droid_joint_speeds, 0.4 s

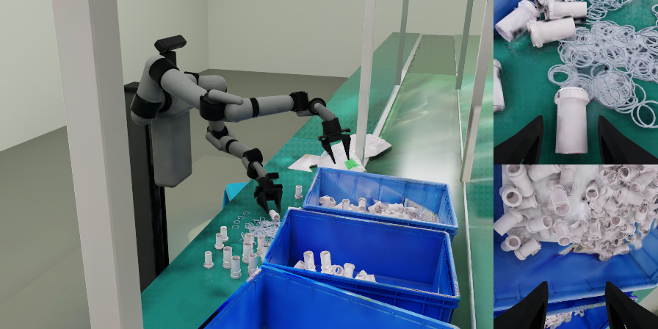R joints -66 12 -48 -67 -45 17 -81, 646 -77 271, 36 -15 -92, 88 38 28, 43. L joints 8 35 -34 -124 5 33 -19, 405 -38 29, 46 -69 -55, -83 -56 1, 42. Camera 894 -1727 848, -31 89 -34, 94 33 0

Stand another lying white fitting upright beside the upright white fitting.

[0.00, 0.00, 0.00, 0.00, 0.00, 0.00, 0.00, 0.51, 0.00, -0.07, -0.03, 0.08, -0.04, -0.01, 0.03, 0.52]
